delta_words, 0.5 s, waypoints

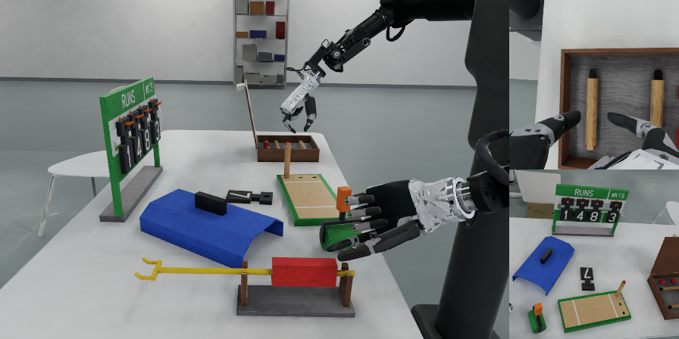R 142 293 1110, 18 93 -32, -98 18 -5, 25, tips -1 105 196, -2 162 205, -11 117 143, -31 122 144, -48 130 145. L 121 287 444, -82 52 -23, 1 42 91, 66, tips 26 86 198, 27 177 208, 31 119 145, 49 121 142, 66 128 140. Camera 370, 1 36 93, 100 -1 0

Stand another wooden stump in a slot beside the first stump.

R right 12 down 19 away 43 tipright 4 open 8t500500500i500500500r500500500 L right 0 open 6t500501500i500499500
